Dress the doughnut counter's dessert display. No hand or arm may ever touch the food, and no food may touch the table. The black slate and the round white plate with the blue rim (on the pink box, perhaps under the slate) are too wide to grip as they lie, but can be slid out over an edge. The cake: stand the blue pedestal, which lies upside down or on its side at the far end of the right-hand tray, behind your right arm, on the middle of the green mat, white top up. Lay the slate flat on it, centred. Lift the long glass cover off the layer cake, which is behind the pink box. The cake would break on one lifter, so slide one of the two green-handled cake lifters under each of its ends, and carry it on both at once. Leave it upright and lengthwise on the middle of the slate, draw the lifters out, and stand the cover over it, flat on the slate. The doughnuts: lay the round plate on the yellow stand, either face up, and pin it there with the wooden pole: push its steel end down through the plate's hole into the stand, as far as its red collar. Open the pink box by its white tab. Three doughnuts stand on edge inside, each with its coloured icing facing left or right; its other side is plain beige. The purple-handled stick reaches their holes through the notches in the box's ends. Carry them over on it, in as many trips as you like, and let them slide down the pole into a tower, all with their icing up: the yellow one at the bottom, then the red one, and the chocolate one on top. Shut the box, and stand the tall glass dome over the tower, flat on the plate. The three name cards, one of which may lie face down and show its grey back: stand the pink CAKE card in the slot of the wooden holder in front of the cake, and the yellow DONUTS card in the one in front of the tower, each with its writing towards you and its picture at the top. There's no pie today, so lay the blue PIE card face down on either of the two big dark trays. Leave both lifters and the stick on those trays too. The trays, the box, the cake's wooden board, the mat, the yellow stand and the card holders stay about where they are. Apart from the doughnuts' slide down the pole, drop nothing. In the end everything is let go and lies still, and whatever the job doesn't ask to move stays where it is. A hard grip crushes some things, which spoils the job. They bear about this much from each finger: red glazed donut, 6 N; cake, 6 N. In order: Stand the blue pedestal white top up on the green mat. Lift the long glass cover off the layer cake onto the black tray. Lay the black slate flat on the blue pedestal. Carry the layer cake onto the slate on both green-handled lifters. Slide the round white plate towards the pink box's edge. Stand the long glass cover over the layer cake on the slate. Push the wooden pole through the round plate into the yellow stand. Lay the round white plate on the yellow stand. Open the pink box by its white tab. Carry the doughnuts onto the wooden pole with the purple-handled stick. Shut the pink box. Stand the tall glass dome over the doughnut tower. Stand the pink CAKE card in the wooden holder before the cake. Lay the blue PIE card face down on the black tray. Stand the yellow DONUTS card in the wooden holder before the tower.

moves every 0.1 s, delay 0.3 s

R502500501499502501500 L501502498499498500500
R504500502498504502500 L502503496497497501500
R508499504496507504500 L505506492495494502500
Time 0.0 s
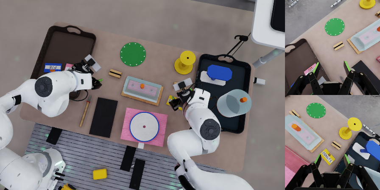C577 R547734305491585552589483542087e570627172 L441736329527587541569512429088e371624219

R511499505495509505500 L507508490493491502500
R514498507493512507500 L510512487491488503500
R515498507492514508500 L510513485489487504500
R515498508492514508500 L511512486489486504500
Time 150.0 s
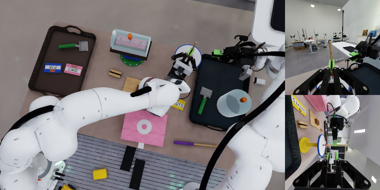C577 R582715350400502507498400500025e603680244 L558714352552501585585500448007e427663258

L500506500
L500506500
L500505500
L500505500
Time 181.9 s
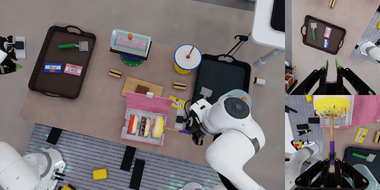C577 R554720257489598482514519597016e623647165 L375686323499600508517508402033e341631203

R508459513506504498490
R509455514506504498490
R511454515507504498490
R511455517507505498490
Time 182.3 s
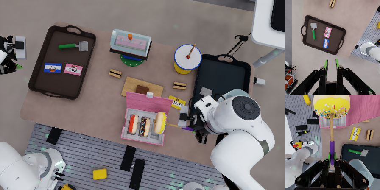C577 R556709260490599488518513597016e623647163 L375686323499600508517508402033e341631203

R512463519508505497490
R512469521508506496490
R514481524509507496490
R515488526511507496490
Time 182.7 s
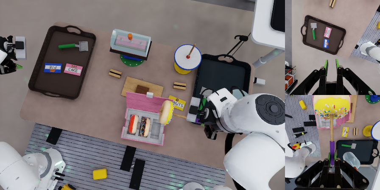C577 R560692266491600498524504597016e621646162 L375686323499600508517508402033e341631203

R517497528512507495490
R517500528513508495490
R517501529512508494490
R518501529512508494490
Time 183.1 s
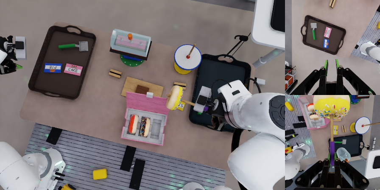C577 R566682275496599513533489594016e619644161 L375686323499600508517508402033e341631203

R517501530512508494490
R517501530513508494490
R518503529512508493490
R517505529511508493490
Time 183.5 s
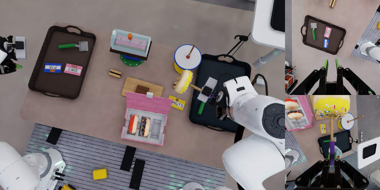C577 R574682289508594532543468585016e616643158 L375686323499600508517508402033e341631203

R515510527510507494490
R514513526510506494490
R515517524509506494490
R514519524509507493490
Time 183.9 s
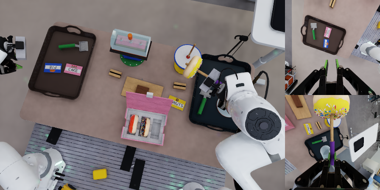C577 R581682299520587544548452574016e612641157 L375686323499600508517508402033e341631203

R512517523509506494490
R510513520508505495490
R510510516506504496490
R505505510503502497490
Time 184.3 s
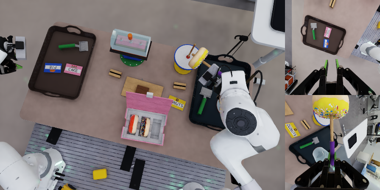C577 R588690309533578554549437560016e606636160 L375686323499600508517508402033e341631203

R503505509503501498490
R505503509503502498490
R506505510503502497490
R503504509503502498490
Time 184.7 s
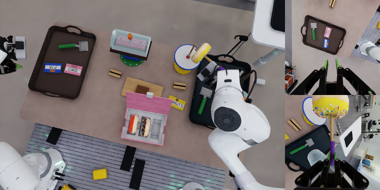C577 R591694315540572557549431553016e600633164 L375686323499600508517508402033e341631203

R503502508503501498490
R503501505
R502503505502501499490
R502503506502502499490
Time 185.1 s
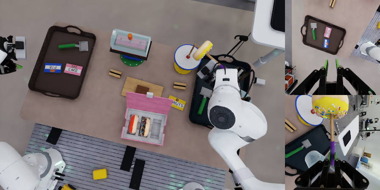C577 R593695318544568558548427549016e598632166 L375686323499600508517508402033e341631203

R503503507502501498490
R501501505
R501499503
hold
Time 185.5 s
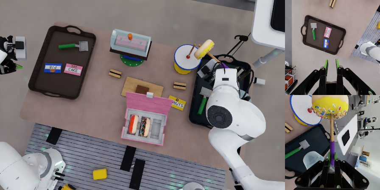C577 R594696319546566559548426547016e597632168 L375686323499600508517508402033e341631203

hold
hold
hold
hold
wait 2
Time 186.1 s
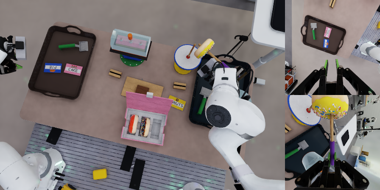C577 R594696320546566560547425546016e596631169 L375686323499600508517508402033e341631203

R497500503498500498490
R494499505496500496490
R493491506493501493490
R494483505491501490490
R496477503489501489490
R496476502489500489490
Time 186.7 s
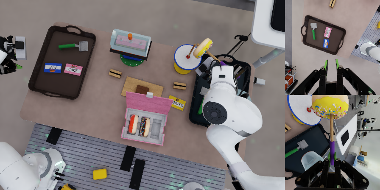C577 R593696321548566558544425548016e594631170 L375686323499600508517508402033e341631203

R496475502489501489490
R496475502489501489490
R494478504489501490490
R494480505491500491490
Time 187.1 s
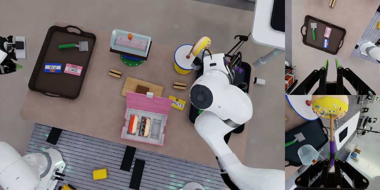C577 R591688323559564549532426559016e588629177 L375686323499600508517508402033e341631203

R494482504491500491490
R494483504491501491490
R493483505491501492490
R492484506492501492490
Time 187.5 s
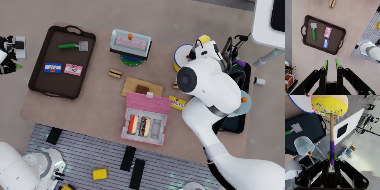C577 R589677325570560539519432570016e579628184 L375686323499600508517508402033e341631203

R492484506492500492490
R491484506491500491490
R490485507491501491490
R490487507492501492490
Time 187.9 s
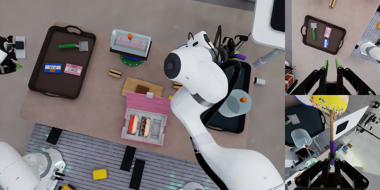C577 R586671327577555533512437577016e572628190 L375686323499600508517508402033e341631203

R490487508492501492490
R491486507492501492490
R489487509491501492490
R488489510491500492490
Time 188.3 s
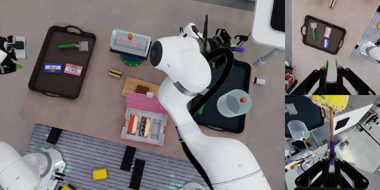C577 R582664331585546526503447585016e562631198 L375686323499600508517508402033e341631203

R489490509492501492490
R491491508493501492490
R494493506495500495490
R497496503497500498490
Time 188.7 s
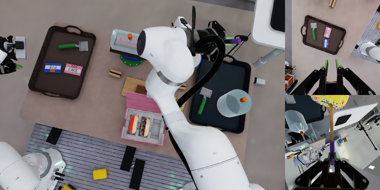C577 R577659335590538521497458591016e553635206 L375686323499600508517508402033e341631203

R501498500
R501500500498501499490
hold
hold
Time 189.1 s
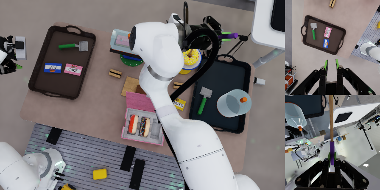C577 R574656338593533519494463593016e548638210 L375686323499600508517508402033e341631203

hold
R502500498
hold
hold
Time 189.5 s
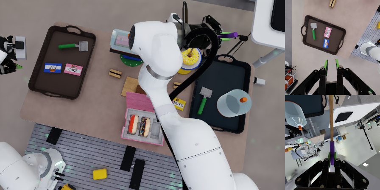C577 R574656338593532518494464593016e547639211 L375686323499600508517508402033e341631203

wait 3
R500497500
R499493500
R496490499503501502490
R493491498506502504490
R488496496509503506490
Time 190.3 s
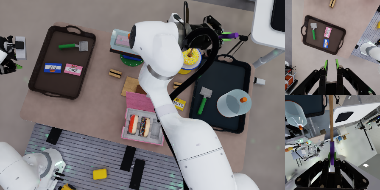C577 R575656337593532518494465593016e548639210 L375686323499600508517508402033e341631203

R484500495511504508490
R481504494513505509490
R481506494515506510490
R480509494515506510490
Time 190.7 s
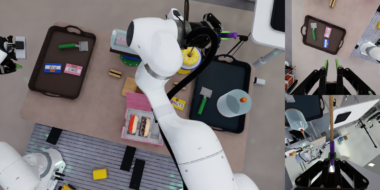C577 R571653336591537519500455589016e547639210 L375686323499600508517508402033e341631203

R480510493514506510490
R480511493513507510490
R480513493513507510490
R479514493513507510490
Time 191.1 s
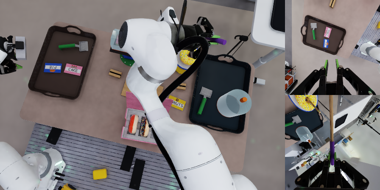C577 R562655334586546520516437576016e547638209 L375686323499600508517508402033e341631203

R479515492513508510490
R479515492513508511490
R480514493513509510490
R479512492512509510490
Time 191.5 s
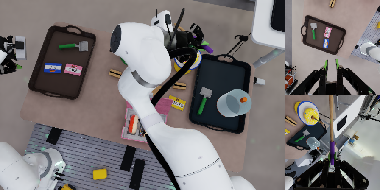C577 R554661330581555521534428560016e547637207 L375686323499600508517508402033e341631203

R478512492512510510490
R478511491512510511490
R479510491511510511490
R479509491510510511490
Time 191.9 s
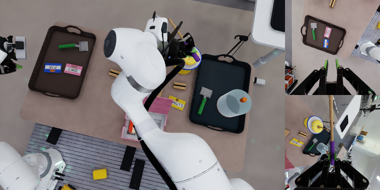C577 R545667327574563521553425540016e547637205 L375686323499600508517508402033e341631203

R478510492510511510490
R477510491510512510490
R477510491510512510490
R478509490509512511490
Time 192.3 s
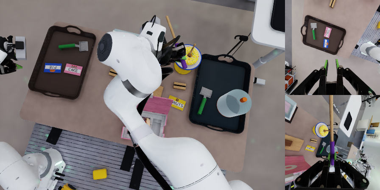C577 R536671323566572521569430518016e547636204 L375686323499600508517508402033e341631203

R478508490509513511490
R478509490508513510490
R477509490508513510490
R476509490508514510490
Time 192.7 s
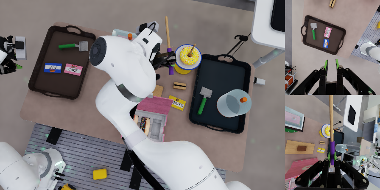C577 R526675318558579520581441494016e546636203 L375686323499600508517508402033e341631203

R477508490507514510490
R477508489506514510490
R477508489506514510490
R479507490505513509490
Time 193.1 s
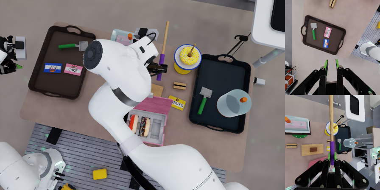C577 R516678314550585518585456471016e546636201 L375686323499600508517508402033e341631203

R483506491504511507490
R486504493504510505490
R492502497502505503490
R493502497501504503490
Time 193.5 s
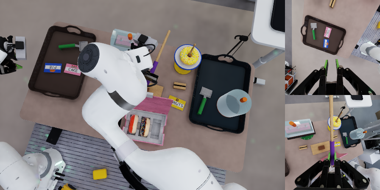C577 R508681309542589516583470453016e545635201 L375686323499600508517508402033e341631203

R494502498501505503490
R493501497502505503490
R493501497502504502490
R493502497501504502490
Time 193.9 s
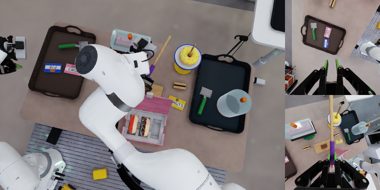C577 R503683307538591515578477443016e545635200 L375686323499600508517508402033e341631203

R493502497501504503490
R494502498501504503490
R496501500
hold
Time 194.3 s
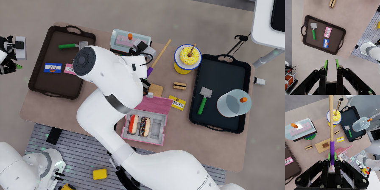C577 R500683305536592514575480437016e545635200 L375686323499600508517508402033e341631203

hold
hold
R490502495502507503490
R480504489503515507490
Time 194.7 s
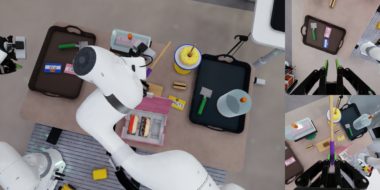C577 R499683304534593514574482435016e545635200 L375686323499600508517508402033e341631203

R475504486503516509490
R477503488502516508490
R478502487501517508490
R476501486501517508490
R476500486501517507490
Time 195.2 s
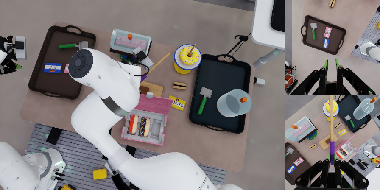C577 R491685300527596511561492421016e544635199 L375686323499600508517508402033e341631203

R477501486501517507490
R477502486500517507490
R477503486499517507490
R477505486498517506490
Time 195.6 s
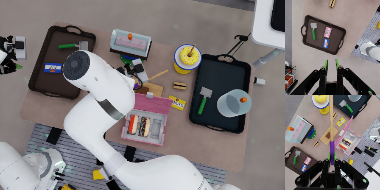C577 R482685294518598507538499408016e544635199 L375686323499600508517508402033e341631203

R476507486498517505490
R476509486498517505490
R477510485498517506490
R478513488498515505490
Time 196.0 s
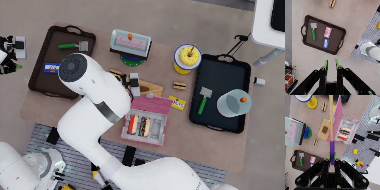C577 R472687287510600501513500401016e543636198 L375686323499600508517508402033e341631203

R478515489499512504490
R477518493500507502490
R477521495500504501490
R477523498
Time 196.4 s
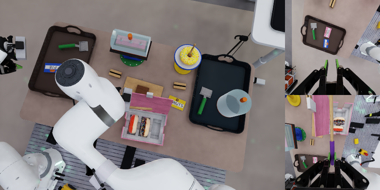C577 R463692281502600497489497401016e541636198 L375686323499600508517508402033e341631203

R476524499
R476523500
R477523500
R477524500
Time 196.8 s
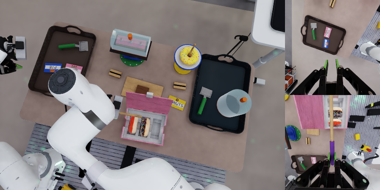C577 R453701279501600496484497401016e537638198 L375686323499600508517508402033e341631203

R477524499
R476523499
R476523499
R478524500
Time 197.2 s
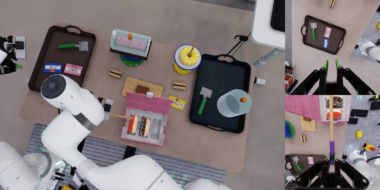C577 R443711278501600496484497401016e530642200 L375686323499600508517508402033e341631203

R479525501
R482526501
R483527501
R487530502
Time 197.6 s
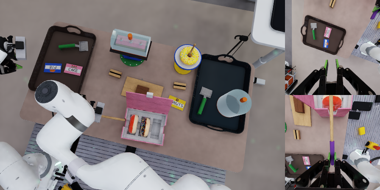C577 R435720277501600496484497401016e524647201 L375686323499600508517508402033e341631203

R490531503
R496529503
R499523501
R500518500
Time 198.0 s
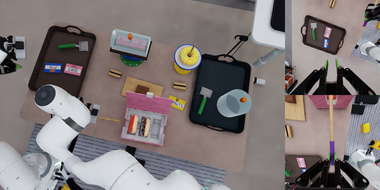C577 R428734278501600497484497401016e518653203 L375686323499600508517508402033e341631203

R500509500
R501509501
R502509500
R502511500
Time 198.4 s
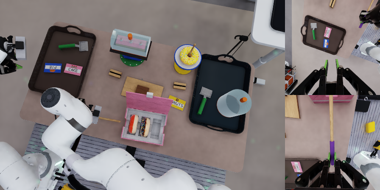C577 R428743278501600497484497401016e516655204 L375686323499600508517508402033e341631203

R501509500
R501507500
R500505500
R500505500
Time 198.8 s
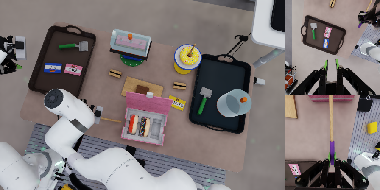C577 R428747278501600497484497401016e516655204 L375686323499600508517508402033e341631203

R500506500
R501507500
R500504501
hold
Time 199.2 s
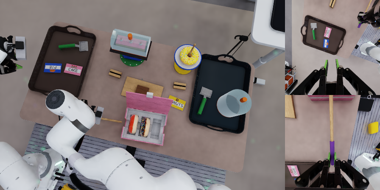C577 R429749278501600496484497401016e516655203 L375686323499600508517508402033e341631203

hold
hold
hold
R502500500
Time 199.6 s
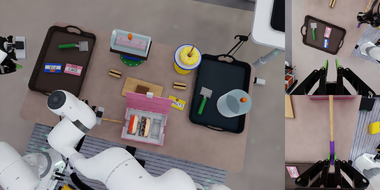C577 R429750278501600497484497401016e516655203 L375686323499600508517508402033e341631203

R504500500
R509500499
R513499498
R518499497
R521499496
R522500496
R522500496
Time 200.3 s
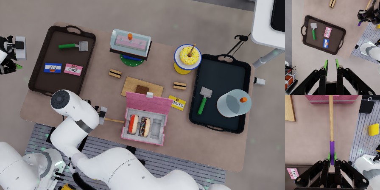C577 R433750277500600496484496401016e518653203 L375686323499600508517508402033e341631203

R522500496
R523500495
R521499496
R518500496
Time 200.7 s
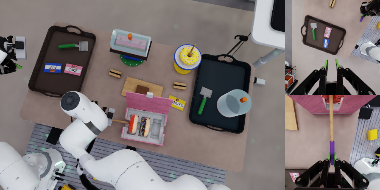C577 R442750276500600496484496401016e523647200 L375686323499600508517508402033e341631203

R512500497
R508500498
R503497499
R501496500
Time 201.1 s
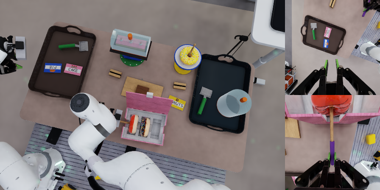C577 R449750275500600496484496401016e528643199 L375686323499600508517508402033e341631203

R500489500
R499483500
R500472499
R501467499
